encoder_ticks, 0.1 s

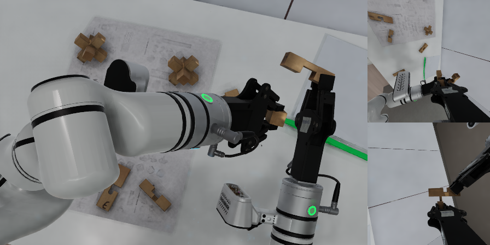R joints 23 109 -164 -77 -91 87 48, 440 -137 338, 93 6 36, -34 -20 92, 19. L joints -72 -120 -99 -109 -36 110 38, 372 -78 350, 41 -54 -74, 86 -5 51, 19. Camera 157 -17 949, 28 7 -96, 26 -97 0
2312,3293,185,1172,1012,3034,2593,19,1232,684,918,808,1640,3299,2483,19

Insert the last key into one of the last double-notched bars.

2309,3303,175,1194,977,3052,2590,0,1208,685,905,823,1638,3296,2438,0
